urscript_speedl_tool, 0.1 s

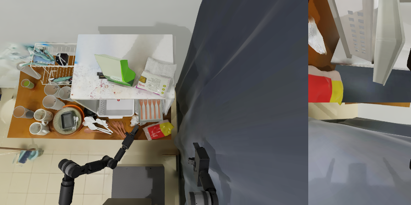R 221 975 -25, -1 83 56, -2 -56 83, 86. L -130 1327 137, 50 17 85, 10 -99 13, 86. Camera 1458, 0 97 25, 100 0 0

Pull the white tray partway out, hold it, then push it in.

speedl(in_tool([0.000, 0.000, 0.000, 0.00, 0.00, 0.00]), a=5) # right
rq_move(0) # right
speedl(in_tool([-0.067, 0.102, -0.024, -0.66, 0.15, -0.08]), a=5) # left
rq_move(0) # left
